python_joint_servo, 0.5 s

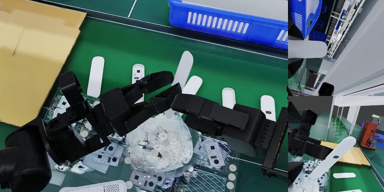R joints -91 -59 96 -122 -155 15 -6, 418 37 281, 24 92 -32, 20 -37 -91, 72. L joints -42 60 -75 -112 74 -32 -6, 487 66 251, 63 -74 23, -77 -55 32, 35. Camera 145 22 762, 50 15 -85, 29 -96 0
right.servo_j([-1.583, -1.033, 1.674, -2.132, -2.700, 0.257, -0.107])
right.gripper.move(0.072)
left.servo_j([-0.725, 1.053, -1.316, -1.961, 1.289, -0.554, -0.104])
left.gripper.move(0.035)

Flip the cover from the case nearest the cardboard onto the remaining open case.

right.servo_j([-1.632, -0.980, 1.671, -2.059, -2.728, 0.382, -0.146])
right.gripper.move(0.074)
left.servo_j([-0.686, 1.062, -1.334, -1.887, 0.841, -0.674, 0.109])
left.gripper.move(0.025)
